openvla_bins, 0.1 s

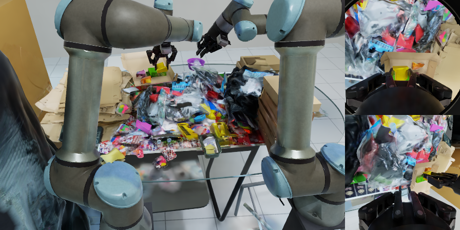R 130 -290 1292, -50 51 71, -86 -20 -46, 20. L -53 -226 1297, -7 66 75, -97 15 -21, 51. Camera 784, 0 -80 -61

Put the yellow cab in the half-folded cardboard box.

128 128 128 128 128 128 57 128 134 133 128 128 128 30
